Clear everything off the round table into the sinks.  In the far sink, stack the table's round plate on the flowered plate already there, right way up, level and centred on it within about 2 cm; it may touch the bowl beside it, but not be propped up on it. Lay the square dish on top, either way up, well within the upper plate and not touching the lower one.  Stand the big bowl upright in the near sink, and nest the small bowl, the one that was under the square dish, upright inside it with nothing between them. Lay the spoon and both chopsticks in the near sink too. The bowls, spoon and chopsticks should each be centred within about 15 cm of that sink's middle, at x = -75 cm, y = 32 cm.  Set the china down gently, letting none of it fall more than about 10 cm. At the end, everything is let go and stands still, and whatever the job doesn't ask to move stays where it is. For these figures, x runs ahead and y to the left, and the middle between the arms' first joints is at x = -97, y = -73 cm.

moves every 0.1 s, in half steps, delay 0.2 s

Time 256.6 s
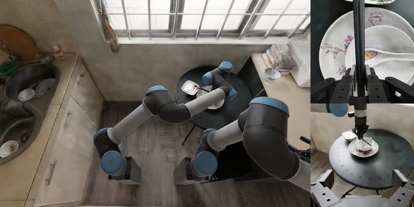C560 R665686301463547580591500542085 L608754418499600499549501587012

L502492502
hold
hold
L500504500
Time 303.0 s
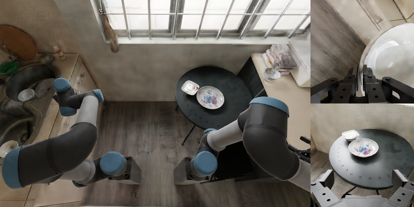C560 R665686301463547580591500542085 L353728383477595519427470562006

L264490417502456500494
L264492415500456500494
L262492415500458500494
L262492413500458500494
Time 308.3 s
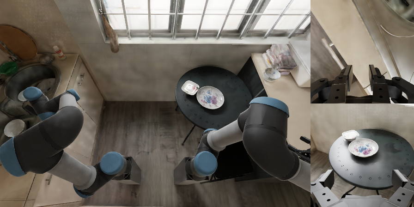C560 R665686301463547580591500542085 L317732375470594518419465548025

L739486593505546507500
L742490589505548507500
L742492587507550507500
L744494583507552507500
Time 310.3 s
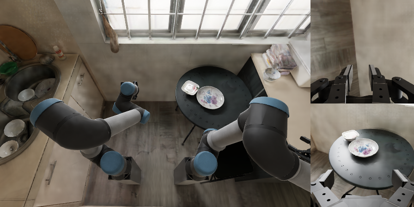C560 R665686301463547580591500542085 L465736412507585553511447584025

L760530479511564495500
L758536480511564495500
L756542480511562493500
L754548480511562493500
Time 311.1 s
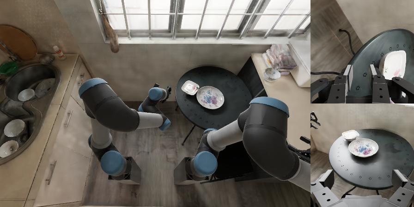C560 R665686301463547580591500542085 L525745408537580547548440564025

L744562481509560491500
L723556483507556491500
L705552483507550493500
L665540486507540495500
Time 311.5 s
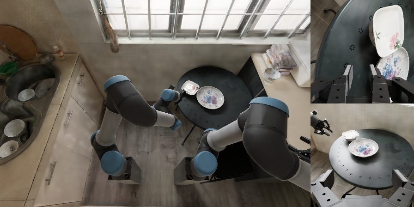C560 R665686301463547580591500542085 L554753406550577539560437549025

L630530488505532494500
L587518492504522496500
L555508494502514498500
L533502496502508498500
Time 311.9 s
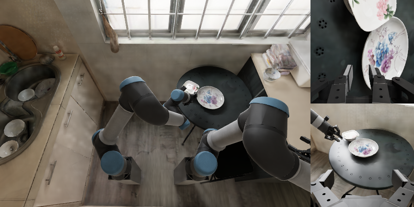C560 R665686301463547580591500542085 L574759405558575531566434536025

L519498496
L510496497
L508496497
L506496499
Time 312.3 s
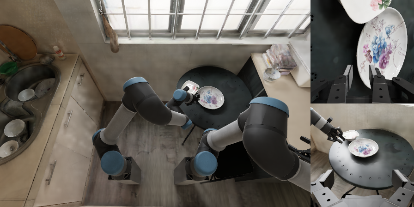C560 R665686301463547580591500542085 L579760404560575529567434533025

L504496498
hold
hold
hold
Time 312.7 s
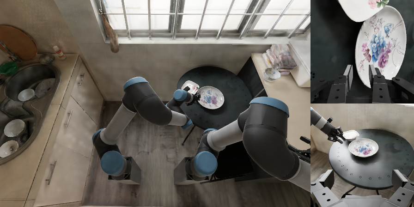C560 R665686301463547580591500542085 L580760404560574529567433532025

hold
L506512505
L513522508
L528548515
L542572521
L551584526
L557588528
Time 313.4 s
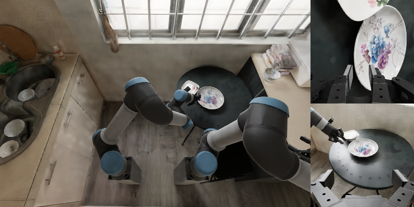C560 R665686301463547580591500542085 L581762405560574529567433532025

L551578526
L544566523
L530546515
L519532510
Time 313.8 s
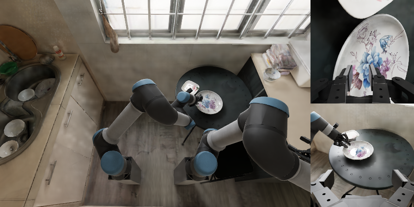C560 R665686301463547580591500542085 L588772408560574529567433532025

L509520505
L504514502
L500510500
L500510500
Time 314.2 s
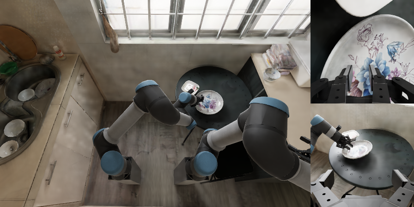C560 R665686301463547580591500542085 L591775409561574529567433532025

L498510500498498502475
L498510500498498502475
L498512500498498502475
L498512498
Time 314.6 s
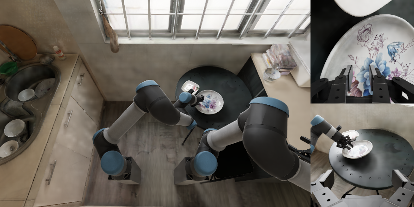C560 R665686301463547580591500542085 L591775410561574529567432532025

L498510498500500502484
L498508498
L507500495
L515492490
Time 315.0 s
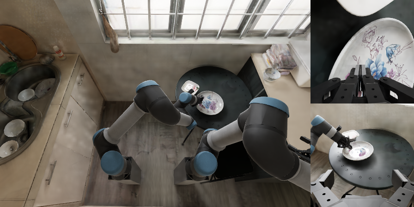C560 R665686301463547580591500542085 L591776410560574529567433532001

L528480483
L536466480
L538442480
L534420484
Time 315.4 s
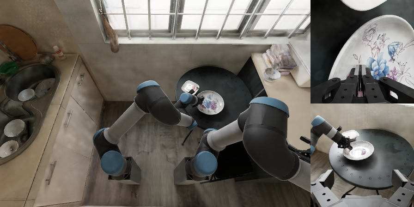C560 R665686301463547580591500542085 L593776408560575529567433532001

L528416487
L521418492
L515436496
L510452499
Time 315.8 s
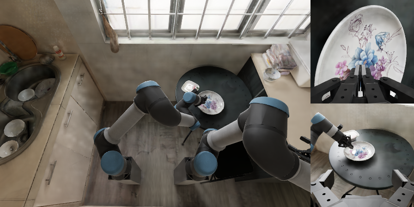C560 R665686301463547580591500542085 L597770406559575529568434533001

L506466501
L504474500
L504480500
L504482502
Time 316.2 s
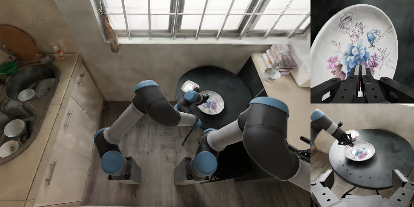C560 R665686301463547580591500542085 L598766406559575529568434533001

L502484502
L502488502
L500492502
L500498500
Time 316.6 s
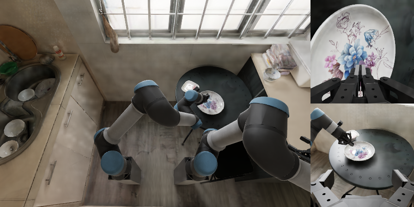C560 R665686301463547580591500542085 L598764406560575529567434532001

hold
hold
L500504500
L487504492500500500514
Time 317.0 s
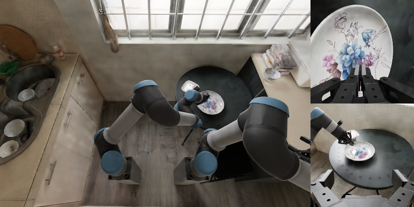C560 R665686301463547580591500542085 L598763406560574529567433532001

L476504483
L447504466500500500513
L423504449500500500513
L406504437500500500515
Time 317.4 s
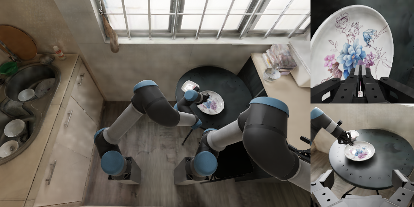C560 R665686301463547580591500542085 L597763405560574529567433532005

L397504430500500500508
L414514438500500500512
L433522450500500500513
L471544473500500500508
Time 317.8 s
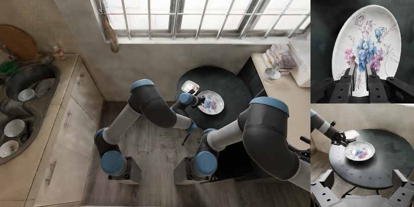C560 R665686301463547580591500542085 L587763399560574529567433532017

L501562492
L522568504
L531570511
L533562514
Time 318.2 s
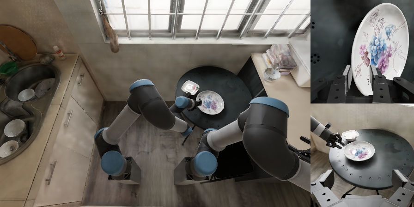C560 R665686301463547580591500542085 L583767395561574530567433532027

L531554513
L523540511
L515530506
L510520503
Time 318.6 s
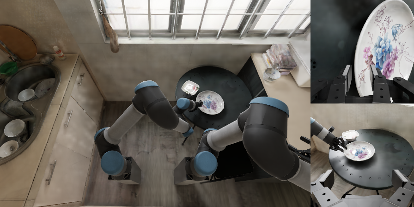C560 R665686301463547580591500542085 L586773396561574530567433532027

L504514500
L502512498
L500510498
L500510498498500502473
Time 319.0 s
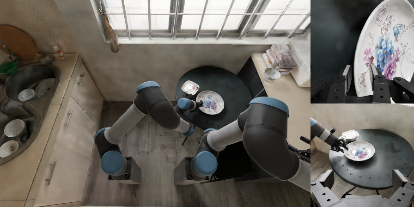C560 R665686301463547580591500542085 L588775397561574530567433532027

L502508500498500502473
L502506500500500502473
hold
L500502500500500500482
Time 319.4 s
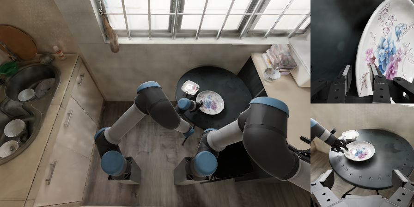C560 R665686301463547580591500542085 L588776397560574529567433532023

L500500500500500500493
L502488496500500500492
L505474492500500500492
L509446489
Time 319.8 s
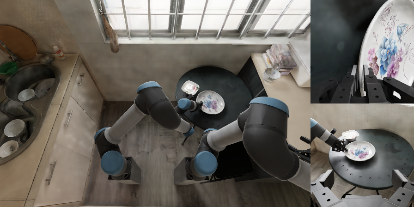C560 R665686301463547580591500542085 L588777397560574529567433532008

L514420485
L514414485
L513414487
L509434491
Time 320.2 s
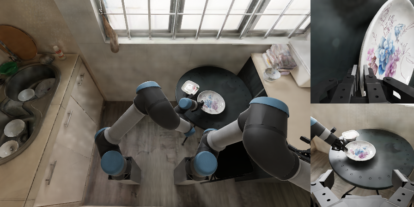C560 R665686301463547580591500542085 L589773396560575529567434533008

L505452494
L502468496
L500478498
L500484500
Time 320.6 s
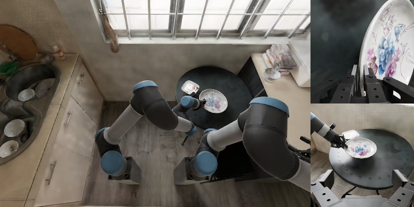C560 R665686301463547580591500542085 L591766395560575529567434533008

L500486500
L500492500
L500496500
hold
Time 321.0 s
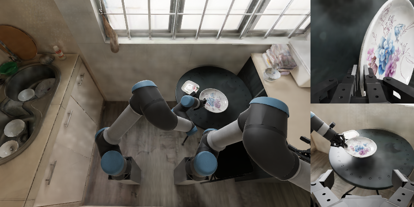C560 R665686301463547580591500542085 L591763395560575529567433532008

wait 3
L488492501
L478480502
L449454504
L425430508
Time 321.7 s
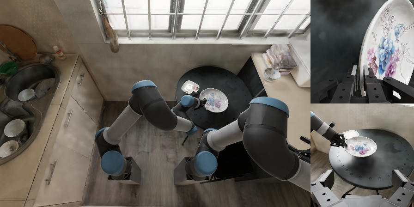C560 R665686301463547580591500542085 L590763395560574529567433532008

L388404514
L357384516500498500493
L324384523500494502493
L300388526500488502493
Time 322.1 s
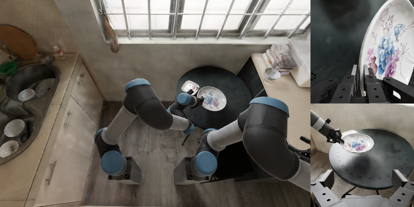C560 R665686301463547580591500542085 L583755395560574529567433532008

L279410532500482502493
L267428536500478504493
L256446539500474504493
L252456541502472504493
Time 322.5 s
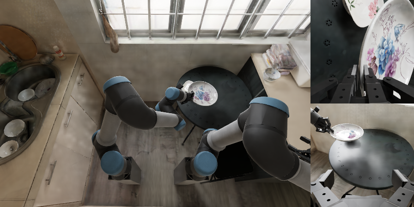C560 R665686301463547580591500542085 L560742398558575532566433535008

L248464538502470504493
L248468538502470504493
L246472536502470504493
L247476534500472504493
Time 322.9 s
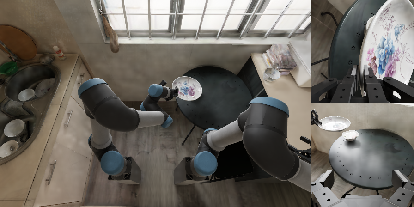C560 R665686301463547580591500542085 L531736403553575539562434542008

L245480532500472504493
L245482530500474504493
L244484526500474504493
L244486524500476504493
